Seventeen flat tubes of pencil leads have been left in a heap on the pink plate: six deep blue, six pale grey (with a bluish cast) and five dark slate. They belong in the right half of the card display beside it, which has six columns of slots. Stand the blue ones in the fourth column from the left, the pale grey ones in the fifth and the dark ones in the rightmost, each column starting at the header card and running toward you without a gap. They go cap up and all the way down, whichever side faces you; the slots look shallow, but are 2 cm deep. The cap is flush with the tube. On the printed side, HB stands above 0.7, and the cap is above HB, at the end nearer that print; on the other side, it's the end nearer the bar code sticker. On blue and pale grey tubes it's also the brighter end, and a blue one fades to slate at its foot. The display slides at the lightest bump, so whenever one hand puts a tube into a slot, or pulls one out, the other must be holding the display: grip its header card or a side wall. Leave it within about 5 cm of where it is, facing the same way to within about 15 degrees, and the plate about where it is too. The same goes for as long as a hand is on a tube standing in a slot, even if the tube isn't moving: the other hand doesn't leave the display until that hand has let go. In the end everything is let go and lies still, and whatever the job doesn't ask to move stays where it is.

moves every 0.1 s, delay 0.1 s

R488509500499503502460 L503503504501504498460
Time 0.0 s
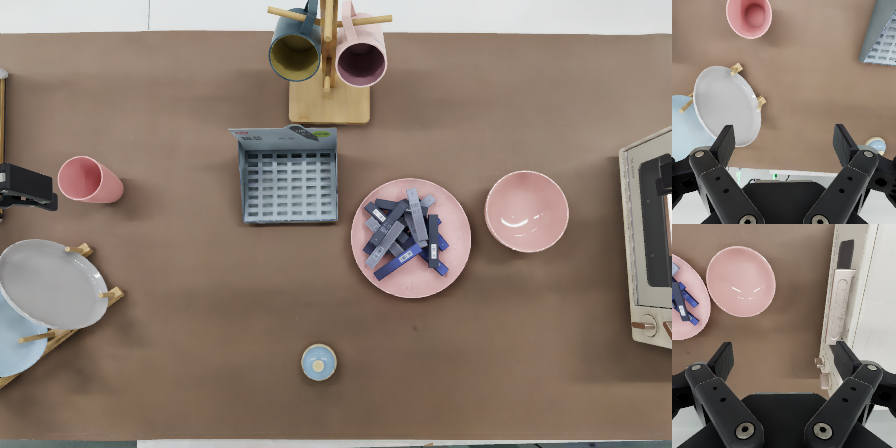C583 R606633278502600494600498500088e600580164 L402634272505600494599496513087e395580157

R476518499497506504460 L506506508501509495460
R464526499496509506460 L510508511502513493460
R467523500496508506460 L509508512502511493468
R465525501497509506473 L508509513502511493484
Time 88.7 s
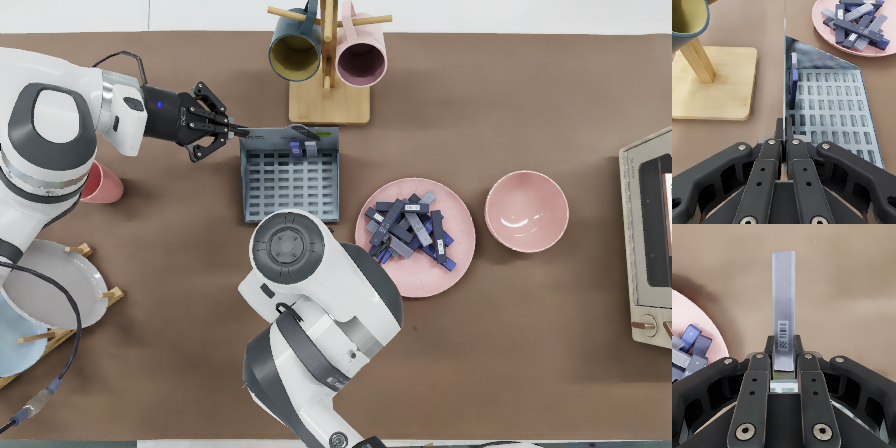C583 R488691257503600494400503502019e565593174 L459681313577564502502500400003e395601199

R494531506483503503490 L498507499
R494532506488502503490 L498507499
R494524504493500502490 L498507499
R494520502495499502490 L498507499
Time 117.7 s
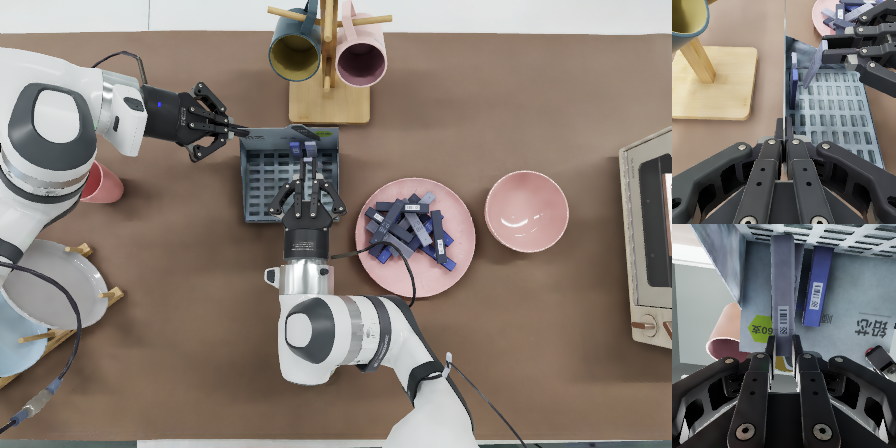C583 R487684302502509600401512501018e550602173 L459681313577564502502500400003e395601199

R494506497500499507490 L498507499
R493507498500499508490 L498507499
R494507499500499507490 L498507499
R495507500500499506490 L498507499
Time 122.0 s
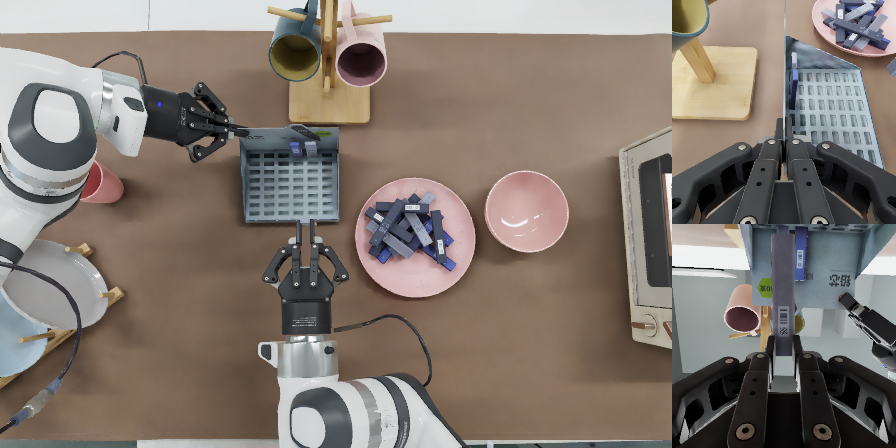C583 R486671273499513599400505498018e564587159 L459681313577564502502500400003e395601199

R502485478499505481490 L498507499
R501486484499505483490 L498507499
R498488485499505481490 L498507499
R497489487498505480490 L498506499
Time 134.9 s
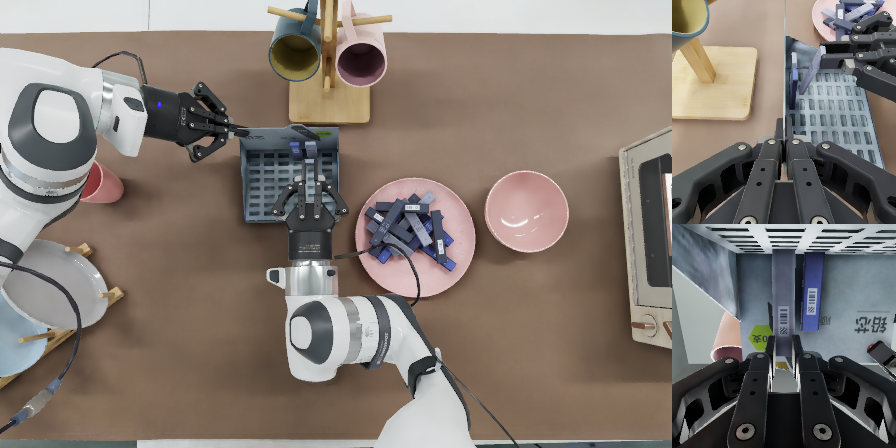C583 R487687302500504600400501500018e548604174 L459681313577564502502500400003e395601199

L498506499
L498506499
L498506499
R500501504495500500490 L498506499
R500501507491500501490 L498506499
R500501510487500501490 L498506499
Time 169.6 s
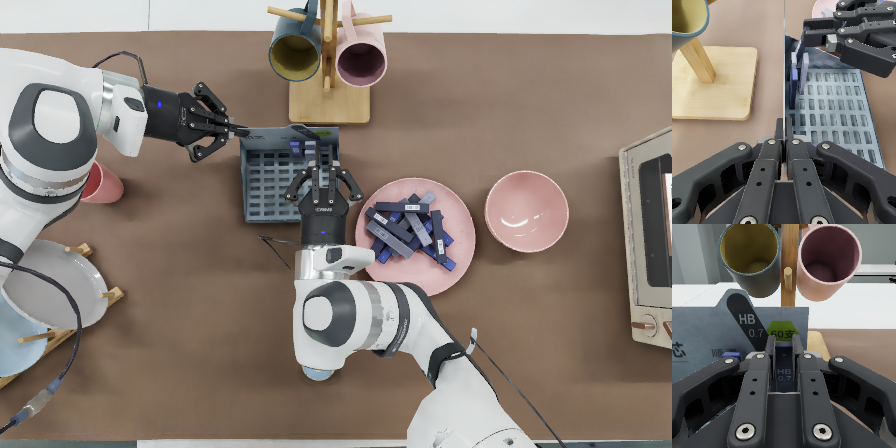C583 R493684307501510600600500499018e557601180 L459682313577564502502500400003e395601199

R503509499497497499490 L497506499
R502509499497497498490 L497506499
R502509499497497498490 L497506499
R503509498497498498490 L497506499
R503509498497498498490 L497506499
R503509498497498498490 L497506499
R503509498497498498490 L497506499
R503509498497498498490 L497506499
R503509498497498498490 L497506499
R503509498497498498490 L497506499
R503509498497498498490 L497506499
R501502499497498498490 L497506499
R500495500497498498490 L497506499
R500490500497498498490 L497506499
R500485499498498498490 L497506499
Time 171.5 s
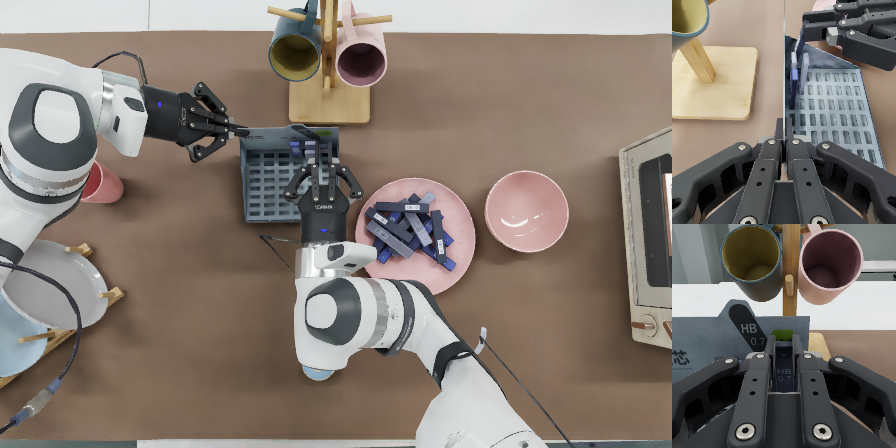C583 R493680308499511599600501500018e559598179 L459682313577564502502500400003e395601199

R504437471 L497506499
R507449458 L497506499
R508463450498500498490 L497506499
R509478445498501497490 L497506499
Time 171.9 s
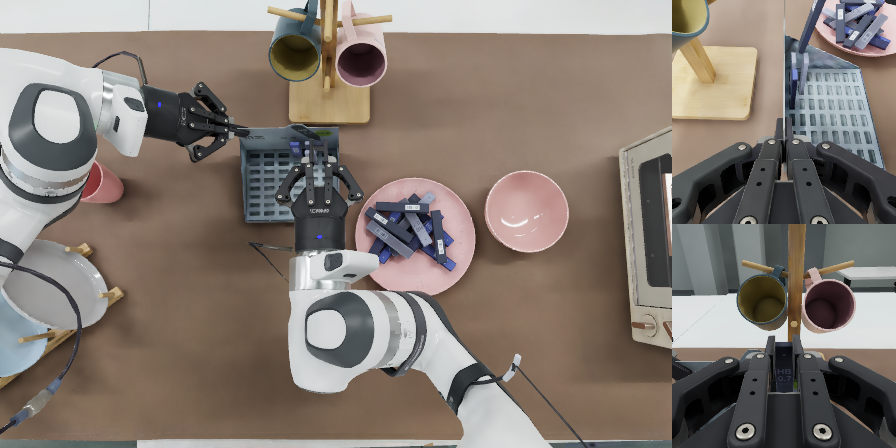C583 R491664302498511599600502502018e565592173 L459682313577564502502500400003e395601199

R509487443499501497490 L497506499
R509492442500502497490 L497506499
R509492456501502497490 L497506499
R508496458500502494490 L497506499
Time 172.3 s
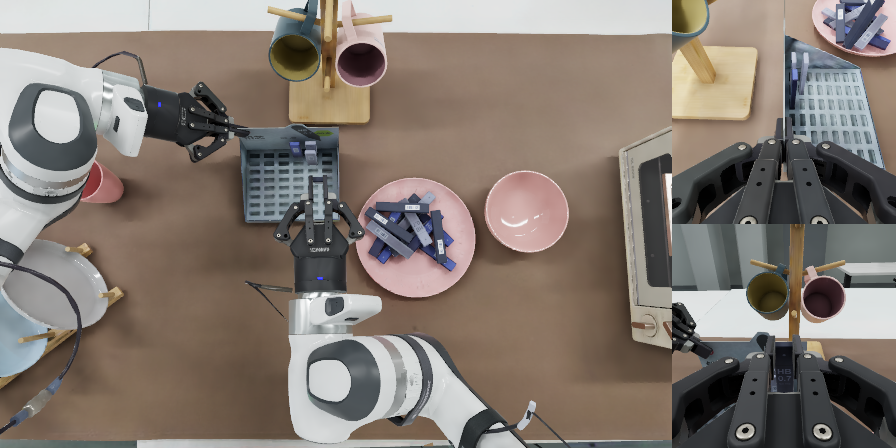C583 R491663287497513599600501502018e570587166 L459682313577564502502500400003e395601199

R506500459500502491490 L497506499
R505501461500503489490 L497506499
R500500462499503483490 L497506499
R496498465498504478490 L497506499
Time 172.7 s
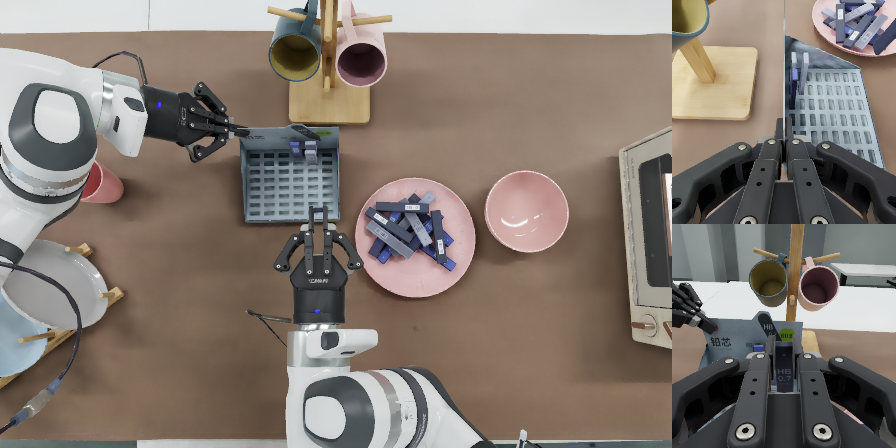C583 R491667277499514599600495501018e571585162 L459682313577564502502500400003e395601199

R493495469497504474490 L497506499
R492494473497504473490 L497506499
R493493483498503480490 L497506499
R492494487498503482490 L497506499
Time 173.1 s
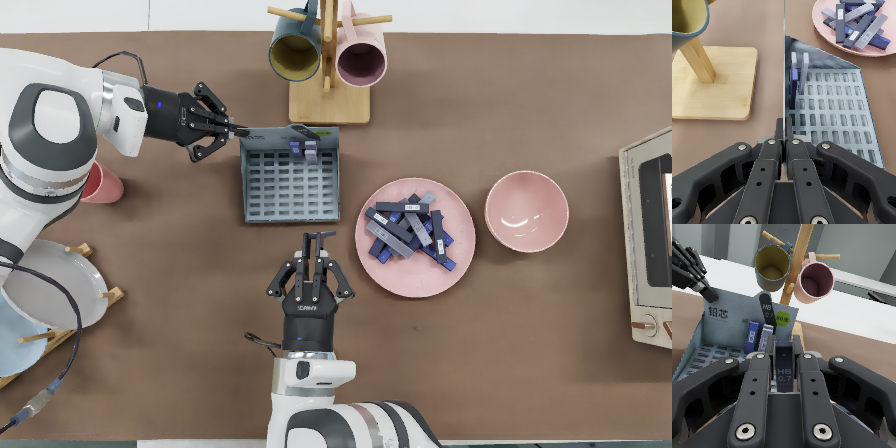C583 R489669267505516598596472499018e570585160 L459682313577564502502500400003e395601199

R491495491497503482490 L497506499
R490496492497504482490 L497506499
R489496494498503486490 L497506499
R489497495499503488490 L497506499
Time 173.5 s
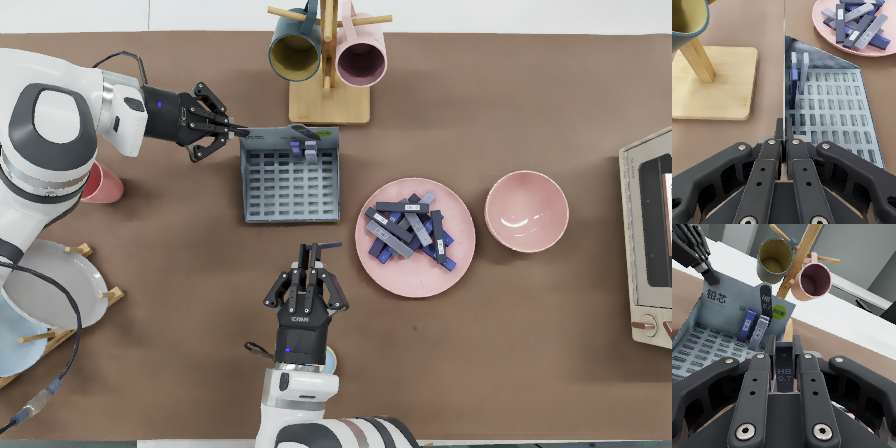C583 R488669264510518598591458499018e568586159 L459682313577564502502500400003e395601199

R490498496498503488490 L497506499
R490498495498503487490 L497506499
R489497494498503486490 L497506499
R489496494498503487490 L497506499
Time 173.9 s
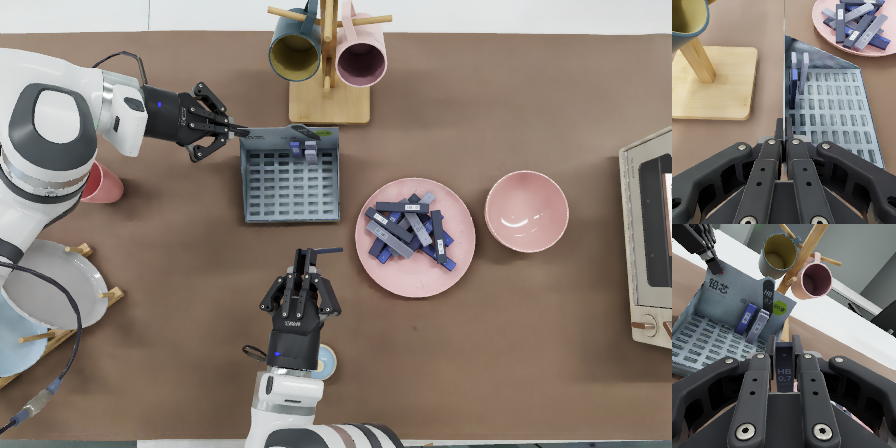C583 R486670262512519597586448499018e566587159 L459682313577564502502500400003e395601199

R490496496499503491490 L497506499
R492495498499502494490 L497506499
R494495500499502496490 L497506499
R496494501499502496490 L497506499
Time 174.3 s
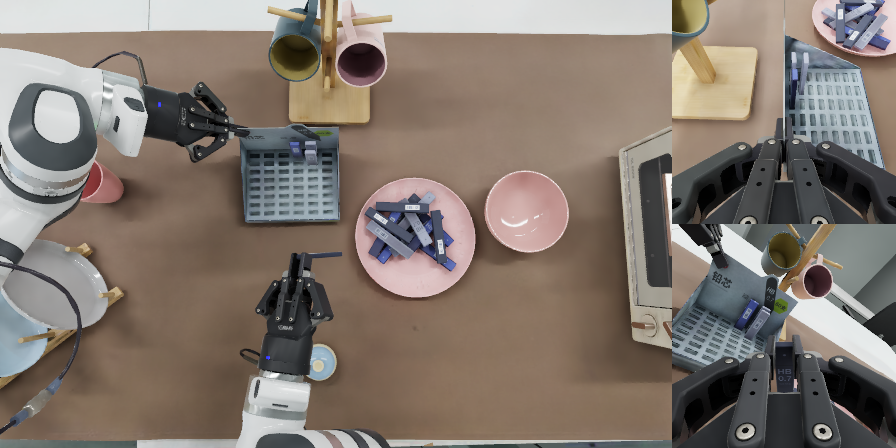C583 R485670261514519597582443499018e564588159 L459682313577564502502500400003e395601199

R496494500499502497490 L497506499
R496494500500502497490 L497506499
R496494500 L497506499
R497497500 L497506499
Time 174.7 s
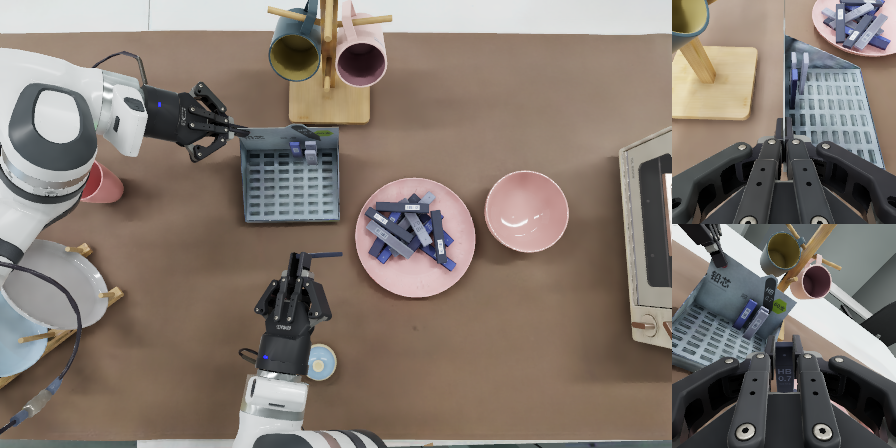C583 R484669261516519597581441498018e564588159 L459682313577564502502500400003e395601199

L497506499
L497506499
L497506499
L497506499
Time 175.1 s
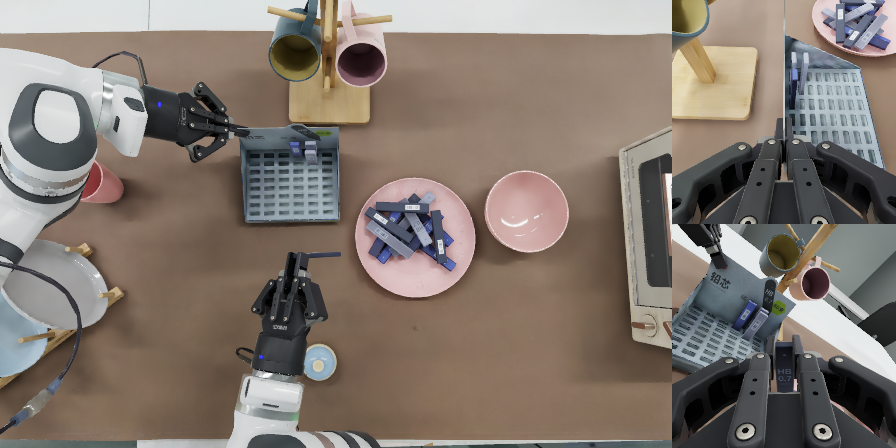C583 R484669261517519597580440498018e563588160 L459682313577564502502500400003e395601199

L497506499
L497506499
R505495514501499507490 L497506499
R508491528503498515490 L498506499
R508492527503498515490 L497506499
R510490536503496518490 L497506499
R511487540504495521490 L497506499
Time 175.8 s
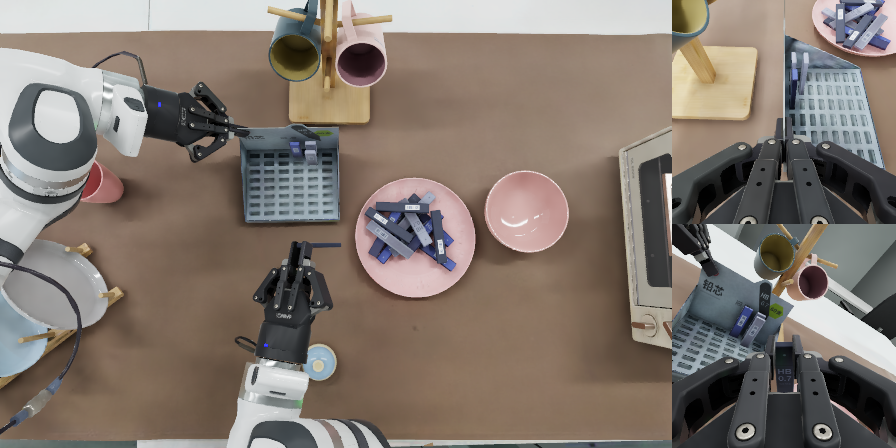C583 R485668266517519597585448495018e564588161 L459682313577564502502500400003e395601199

R508487531504494518490 L497506499
R510485534504494519490 L497506499
R511484535505494522490 L497506499
R508486527504494518490 L497506499
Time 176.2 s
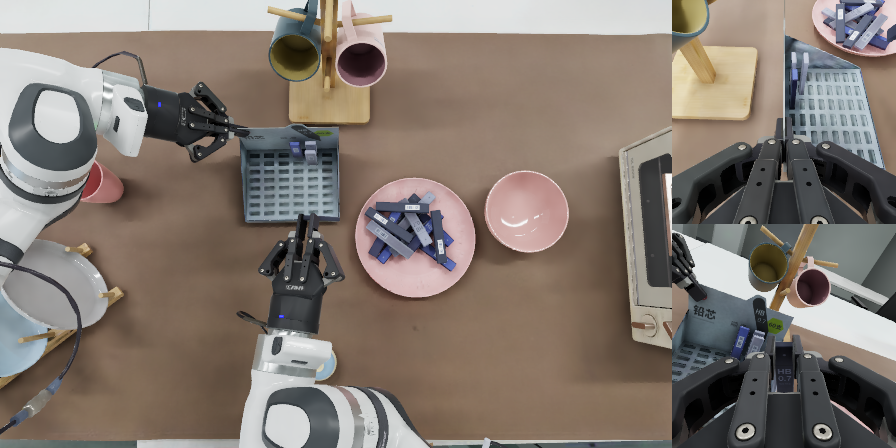C583 R488666276512518598593464495018e566588163 L459682313577564502502500400003e395601199

R510486531503494519490 L497506499
R511486535503493521490 L497506499
R508487527503494517490 L497506499
R511487531503494519490 L497506499
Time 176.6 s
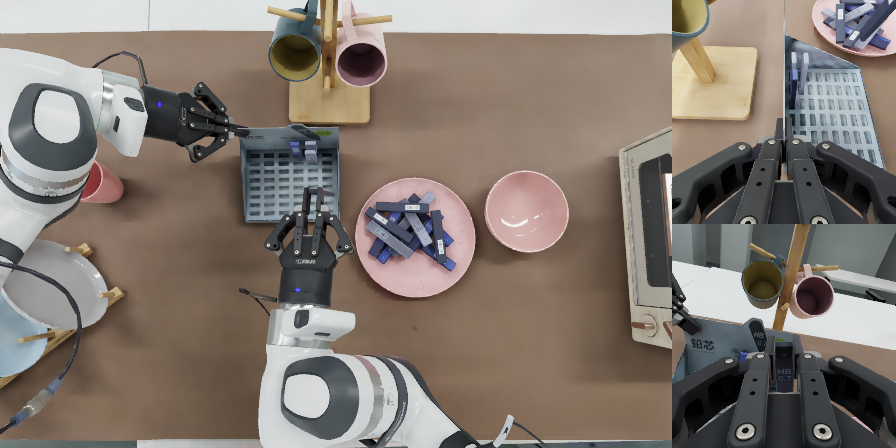C583 R490663286507516598598481496018e568588166 L459682313577564502502500400003e395601199

R511486534503493521490 L497506499
R508489526502493517490 L497506499
R507495527501495511490 L497506499
R502501526500496506490 L497506499
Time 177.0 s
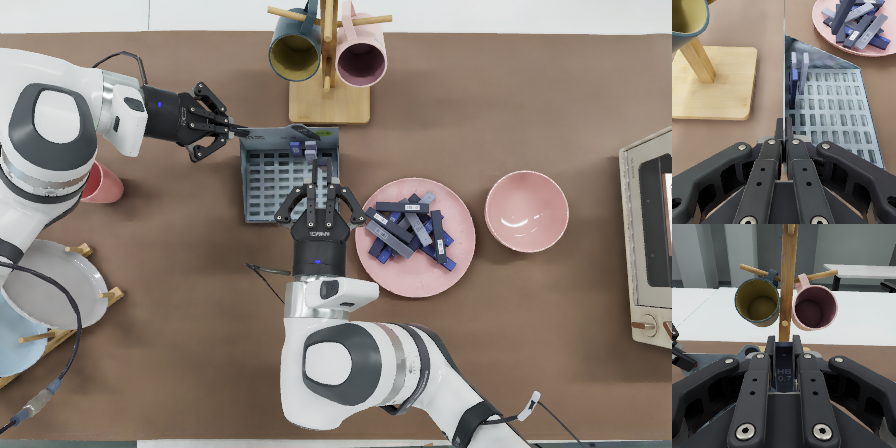C583 R494660295503514599600498498018e569588168 L459682313577564502502500400003e395601199

R498509525500495504490 L497506499
R496518527501495503490 L497506499
R496528524501496502490 L497506499
R496535521500496502490 L497506499
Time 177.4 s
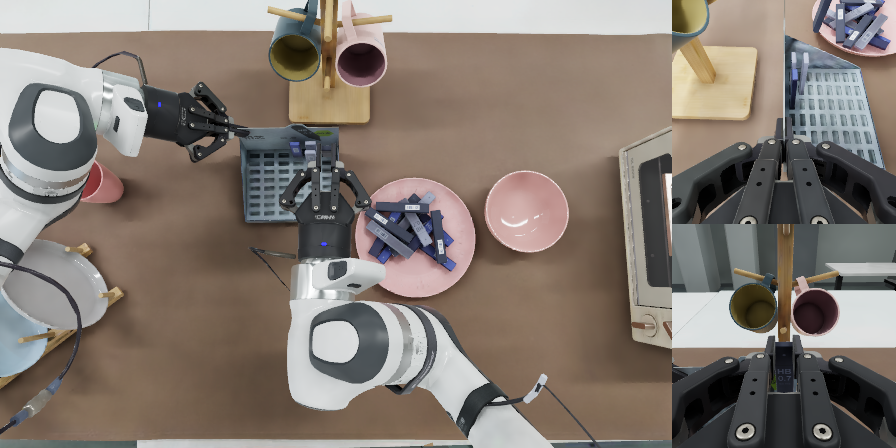C583 R495661301502514599600500498018e568589171 L459682313577564502502500400003e395601199

R495537516500496501490 L497506499
R496535514500496501490 L497506499
R497524511501496501490 L498506499
R498520511501497499490 L497506499
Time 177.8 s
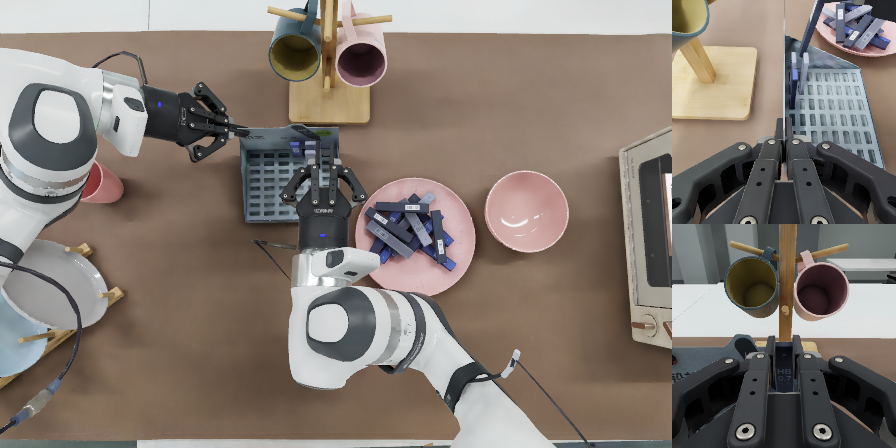C583 R494671304502515599600499498018e564593175 L459682313577564502502500400003e395601199

R498517510501497498490 L497506499
R498516510502497498490 L497506499
R498515509502498497490 L497506499
R498513509502498496490 L497506499
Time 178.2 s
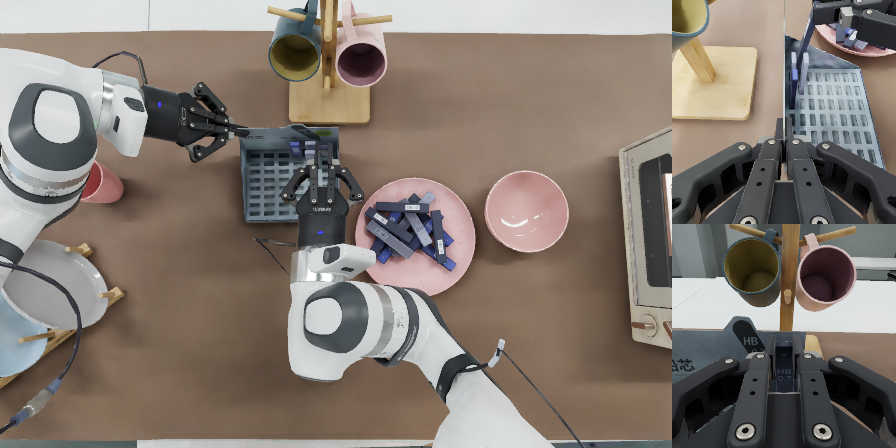C583 R493676305502515599600497498018e561596177 L459682313577564502502500400003e395601199

R497512508501498496490 L497506499
R497509507501497496490 L497506499
R497508506501497496490 L497506499
R498508505501497496490 L497506499
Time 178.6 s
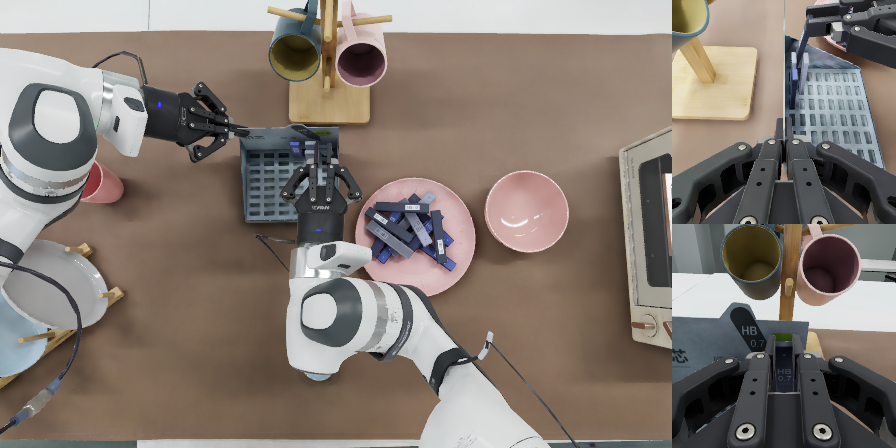C583 R493680307503515599600495498018e560598179 L459682313577564502502500400003e395601199

R499508505501498497490 L497506499
R499506504501498497490 L497506499
R499504504501498498490 L497506499
R498502503501497498490 L497506499
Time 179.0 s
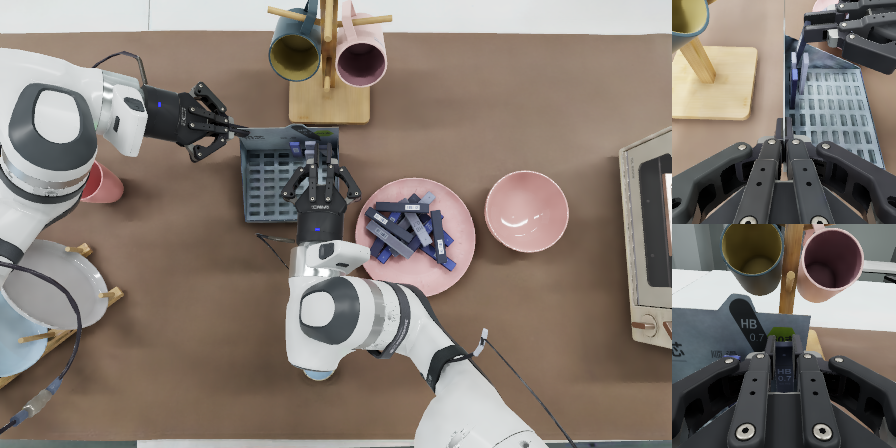C583 R493682307504515599600493497018e559599180 L459682313577564502502500400003e395601199

R498501503501497499490 L497506499
R499501503501497499490 L497506499
R499501503501497499490 L497506499
R499501503501497499490 L497506499
R500501503 L497506499
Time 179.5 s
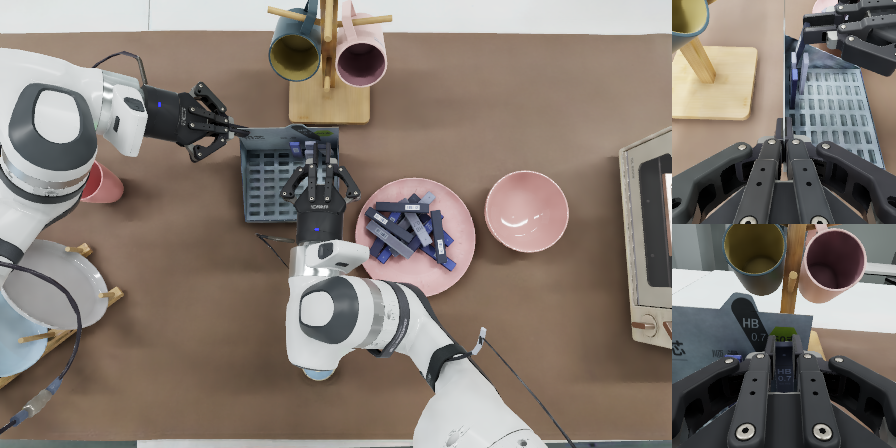C583 R492682307503514599600492499018e558600180 L459682313577564502502500400003e395601199

R501501502 L497506499
L497506499
L497506499
L497506499
